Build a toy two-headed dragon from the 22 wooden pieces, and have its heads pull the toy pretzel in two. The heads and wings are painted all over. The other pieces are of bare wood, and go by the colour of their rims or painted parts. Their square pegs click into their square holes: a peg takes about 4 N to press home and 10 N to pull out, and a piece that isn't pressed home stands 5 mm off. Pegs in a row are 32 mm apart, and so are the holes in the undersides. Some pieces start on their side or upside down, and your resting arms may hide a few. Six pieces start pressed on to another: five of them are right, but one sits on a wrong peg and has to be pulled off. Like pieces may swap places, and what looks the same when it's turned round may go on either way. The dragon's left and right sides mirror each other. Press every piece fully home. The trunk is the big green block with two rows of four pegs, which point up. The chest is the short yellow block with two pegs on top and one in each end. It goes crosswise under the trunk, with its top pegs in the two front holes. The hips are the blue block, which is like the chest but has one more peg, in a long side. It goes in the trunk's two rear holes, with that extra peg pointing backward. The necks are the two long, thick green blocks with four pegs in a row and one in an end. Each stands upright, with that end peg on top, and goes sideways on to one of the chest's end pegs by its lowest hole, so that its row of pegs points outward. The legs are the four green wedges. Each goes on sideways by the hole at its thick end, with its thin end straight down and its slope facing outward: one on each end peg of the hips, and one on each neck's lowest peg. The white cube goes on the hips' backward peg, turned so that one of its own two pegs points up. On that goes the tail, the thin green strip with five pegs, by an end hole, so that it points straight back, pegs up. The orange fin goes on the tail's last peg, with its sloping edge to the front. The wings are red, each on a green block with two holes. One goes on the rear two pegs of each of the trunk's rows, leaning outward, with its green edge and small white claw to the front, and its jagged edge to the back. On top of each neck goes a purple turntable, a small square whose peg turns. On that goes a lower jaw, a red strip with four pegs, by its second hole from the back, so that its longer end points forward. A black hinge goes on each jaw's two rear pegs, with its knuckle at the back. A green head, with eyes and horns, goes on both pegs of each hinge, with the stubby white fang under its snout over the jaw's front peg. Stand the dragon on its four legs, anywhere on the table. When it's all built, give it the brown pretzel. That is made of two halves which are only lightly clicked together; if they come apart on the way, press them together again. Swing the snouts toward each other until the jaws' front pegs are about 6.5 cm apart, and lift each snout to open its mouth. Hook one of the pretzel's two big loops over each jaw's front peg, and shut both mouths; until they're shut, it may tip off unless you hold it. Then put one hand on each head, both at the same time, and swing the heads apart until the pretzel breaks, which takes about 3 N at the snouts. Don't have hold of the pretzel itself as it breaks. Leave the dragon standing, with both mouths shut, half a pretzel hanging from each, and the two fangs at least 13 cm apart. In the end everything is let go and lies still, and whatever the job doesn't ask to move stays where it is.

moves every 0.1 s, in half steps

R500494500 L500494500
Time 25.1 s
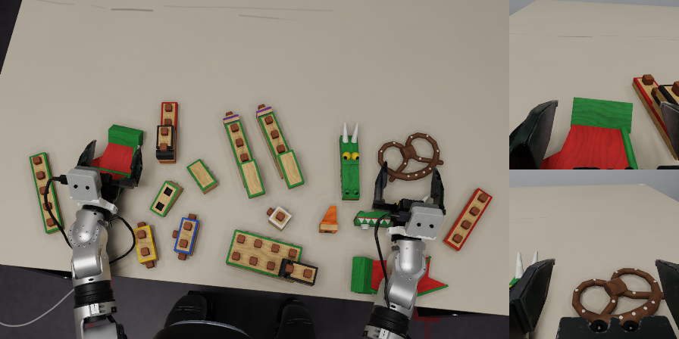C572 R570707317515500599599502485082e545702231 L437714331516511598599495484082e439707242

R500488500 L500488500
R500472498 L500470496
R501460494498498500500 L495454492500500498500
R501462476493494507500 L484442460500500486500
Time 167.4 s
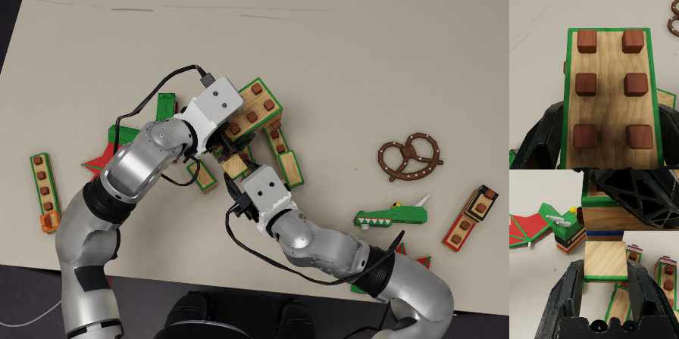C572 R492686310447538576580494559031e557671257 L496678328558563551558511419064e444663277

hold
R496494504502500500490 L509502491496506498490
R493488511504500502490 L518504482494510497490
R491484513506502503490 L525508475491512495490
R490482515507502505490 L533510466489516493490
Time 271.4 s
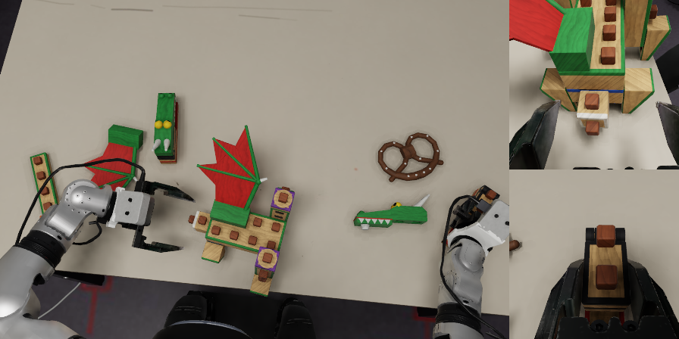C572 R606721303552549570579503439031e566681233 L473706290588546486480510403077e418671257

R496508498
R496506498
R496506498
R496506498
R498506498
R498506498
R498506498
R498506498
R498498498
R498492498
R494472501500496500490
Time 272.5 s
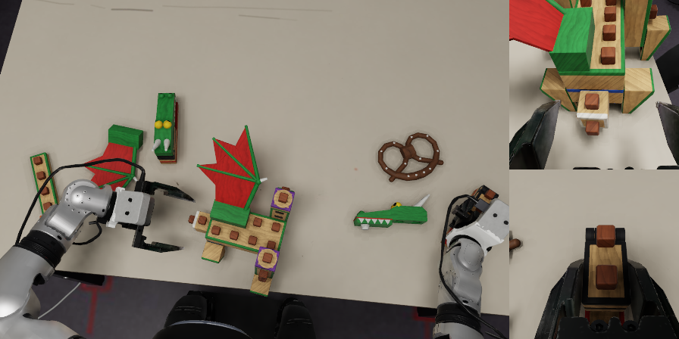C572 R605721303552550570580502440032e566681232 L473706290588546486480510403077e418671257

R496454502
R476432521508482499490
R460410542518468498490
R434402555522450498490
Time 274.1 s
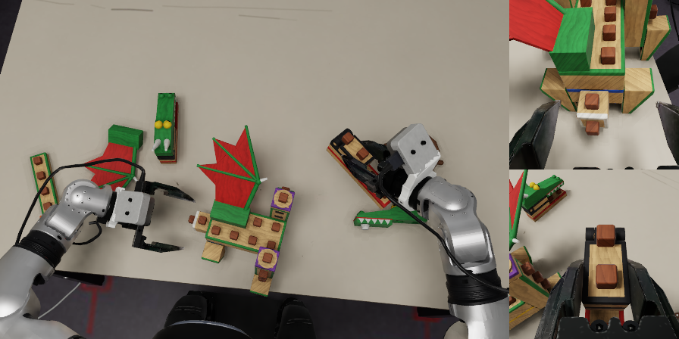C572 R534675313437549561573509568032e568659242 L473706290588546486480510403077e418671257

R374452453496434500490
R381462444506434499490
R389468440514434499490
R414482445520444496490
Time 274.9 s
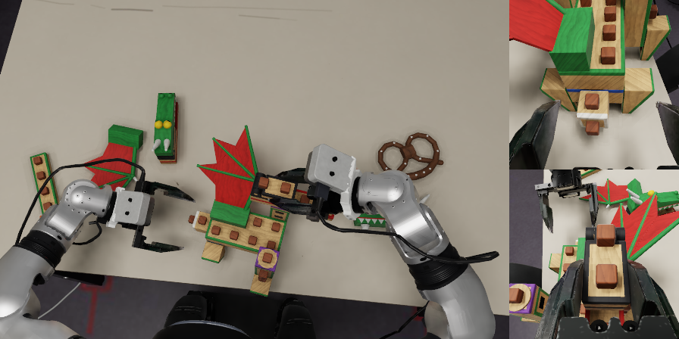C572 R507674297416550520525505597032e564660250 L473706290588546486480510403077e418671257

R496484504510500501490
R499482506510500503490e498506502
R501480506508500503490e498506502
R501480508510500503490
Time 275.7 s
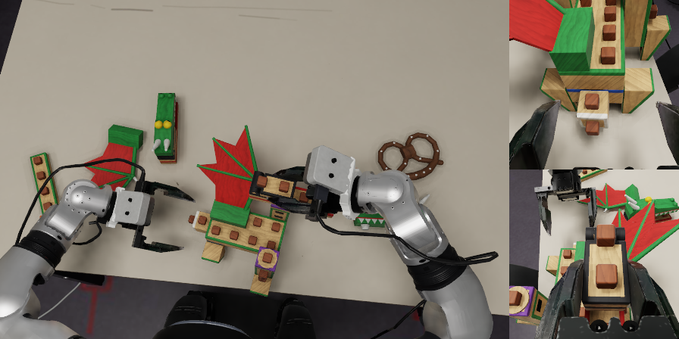C572 R506672298415549521525501597032e564661251 L473706290588546486480510403077e418671257

hold
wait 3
R502504502496502500490
R504508504494504501490
R504512502494504501490
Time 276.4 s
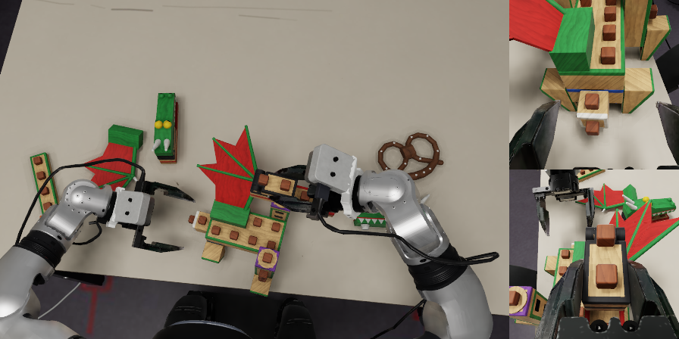C572 R507672298415549522526501597032e564661251 L473706290588546486480510403077e418671257

R502518500
R500516500
R498508500
R498506500
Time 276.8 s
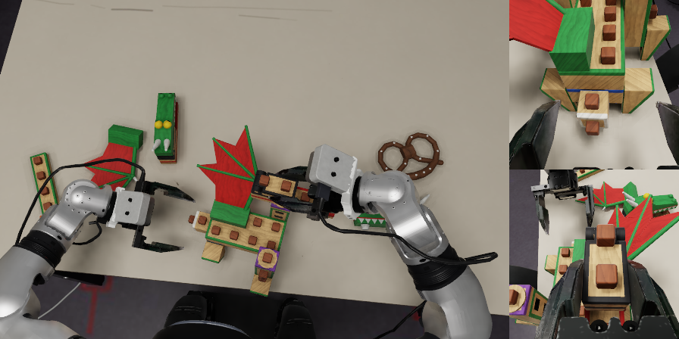C572 R507674298415548522526503596032e564662250 L473706290588546486480510403077e418671257

R500506500
R500508500
R500510498
R500510500
R500510498
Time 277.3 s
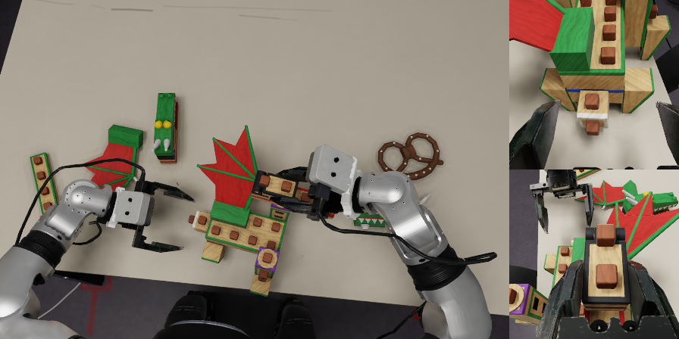C572 R507675298415548522527503596032e564662250 L473706290588546486480510403077e418671257

R500508498
R500508498
R500506500
R500506500
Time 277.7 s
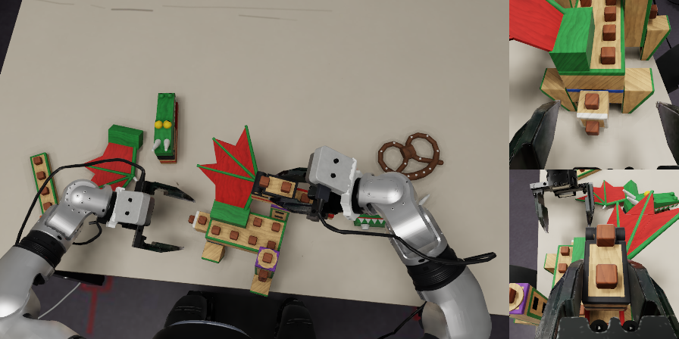C572 R507675298415548522526503596032e564662250 L473706290588546486480510403077e418671257

R500506500
R500504500
hold
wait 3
R502512500498502498490
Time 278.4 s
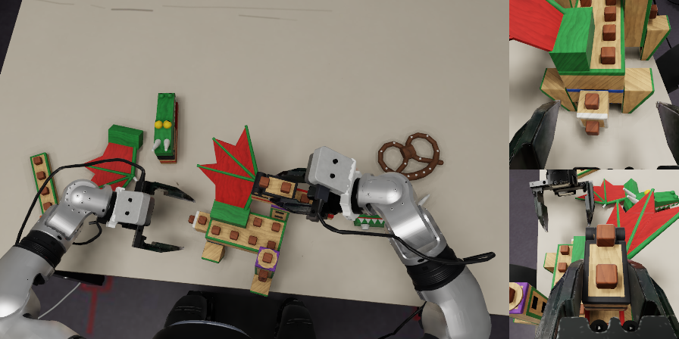C572 R507676298415549522526503596032e564663250 L473706290588546486480510403077e418671257

R504522500496502496490
R506528497493502495490
R508534497491504493490
R508530497491504495490
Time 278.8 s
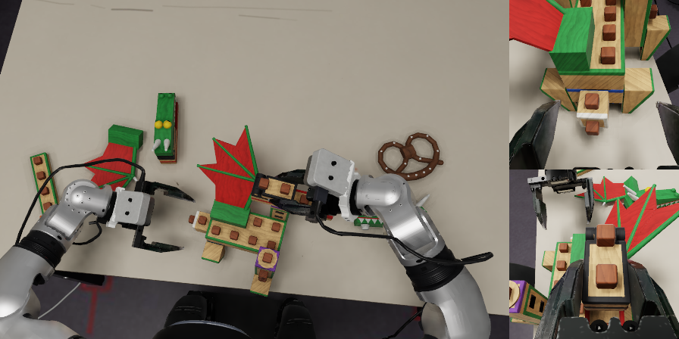C572 R507677298416549522526502596032e564663250 L473706290588546486480510403077e418671257

R508528499491504495490
R510528499489504493490
R510528499489504493490
R510528497489504493490
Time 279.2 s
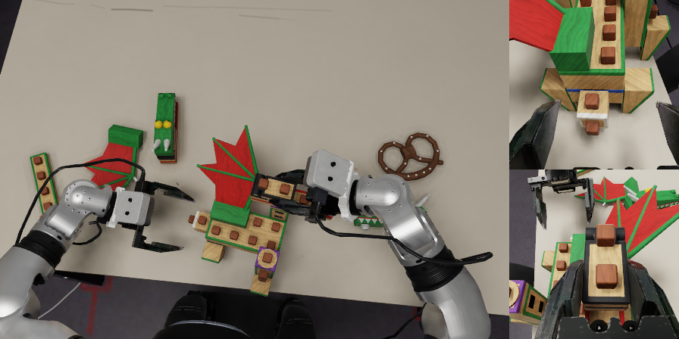C572 R507677298415549522526502597032e564663250 L473706290588546486480510403077e418671257

R504512498494502499490
R500498500498500502490
hold
hold
R502504498
R502504498
R502504498
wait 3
R500502500498502498516
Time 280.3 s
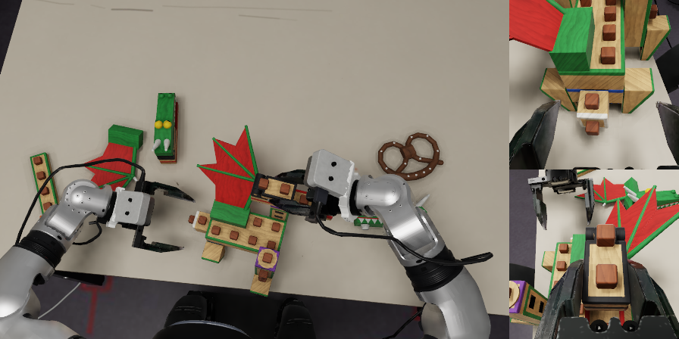C572 R507677298415549522526502597032e564663250 L473706290588546486480510403077e418671257

R502502500500502498516
R500502500500500500513
R496490502504498504500
R496490502
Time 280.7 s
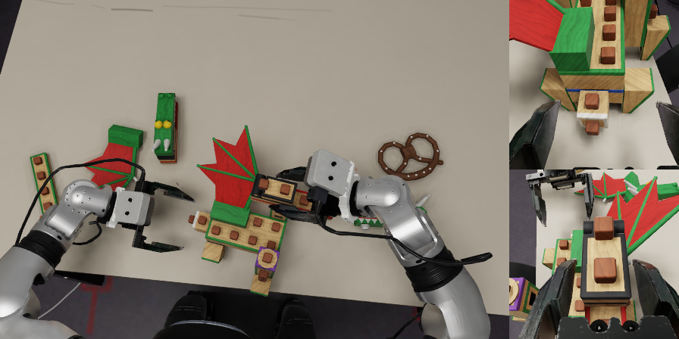C572 R507679298416550522527504596046e564664250 L473706290588546486480510403077e418671257

R498492500
R498494500
R502488500
R504484500
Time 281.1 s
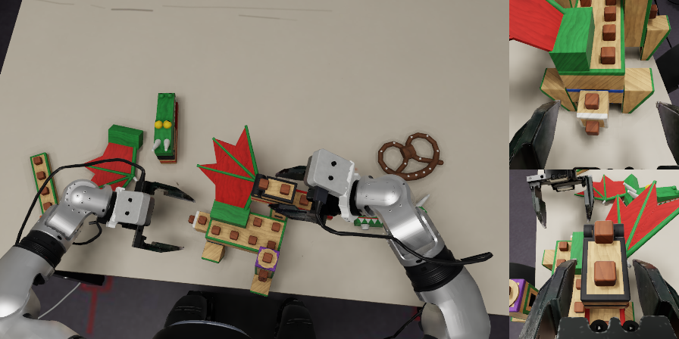C572 R507678298416549522527503596046e564663250 L473706290588546486480510403077e418671257

R514472497500500498500 L500496500
R524462495498502496500 L500494500500498496500
R534464498493506489500 L502482504499494488500
R536472500488510485500 L503468508500492480500
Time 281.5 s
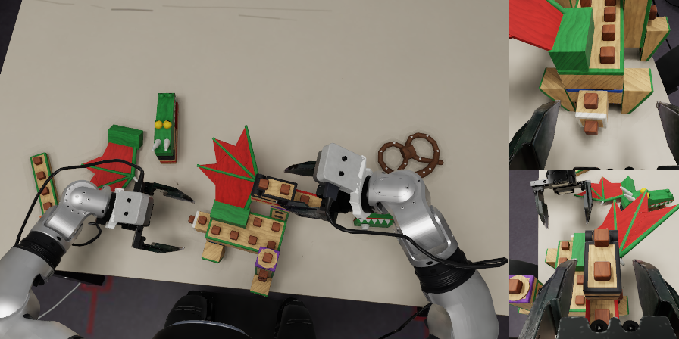C572 R511671298418552522527502596046e565658249 L473705290589544487481509402077e418671256

R542486501484512478500 L505450512501490470500
R547500505481516474500 L505444513500488466500
R559508508478518466500 L506432519499480454500
R569512507476520460500 L507420523498476444500
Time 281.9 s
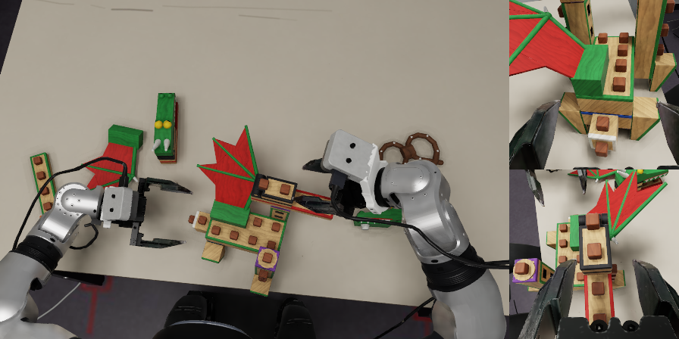C572 R517668298428566522534506594046e564652250 L474697292597525494491511401077e417672255

R581522505477518458500 L509414529499470436500
R587532503482514460500 L510410533501468432500
R587550501488506465500 L512418535502466429500
R582558497496498466500 L512426537504464429500
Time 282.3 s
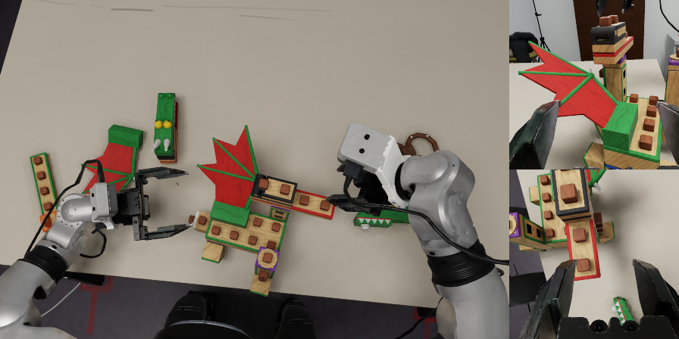C572 R529671298443580520540506591046e563648250 L476686297599492511512510401077e417676253

R580574495501488470495 L508434537507462431500
R578586494505480471495 L506440538507462433500
R578606496503470474500 L504444536507464433500
R582616497503466472500e506528495 L502450534505466433500
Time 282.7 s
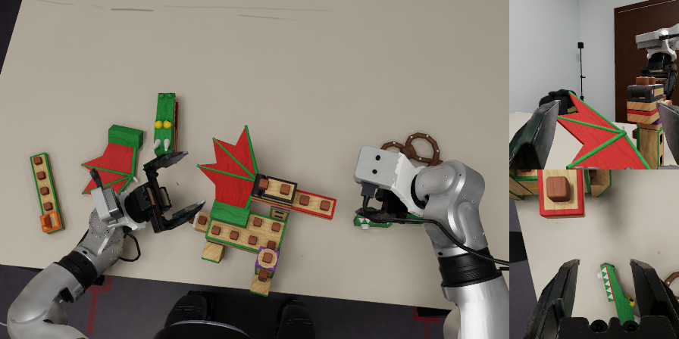C572 R543688297455589513528500596041e566653247 L479675304580449532538501407077e423687254

R583628501501462470500e496536515 L498454534503468437500e561568508
R582636499497460468500 L497458530504470439500e569562509
R572632498493464473500 L498464522505474451500
R568616499493470475500 L498470518504480461500
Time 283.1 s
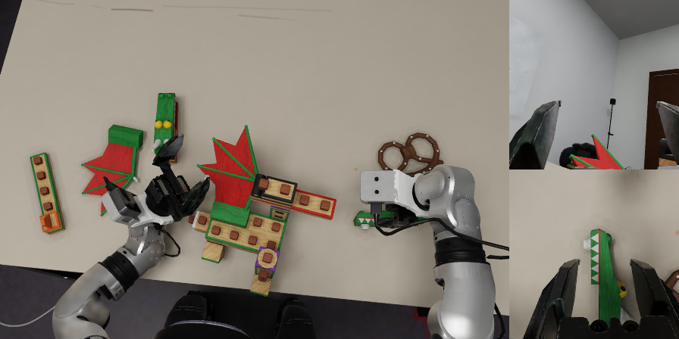C572 R554710297467594503505498600041e564660251 L479669310550426544551485415077e434697255

R546576497496484482500 L501480508504488479500
R529546493497494488500 L502488502503496490500
R519520492497500492500 L504494496
R509512493497500494500 L508494495
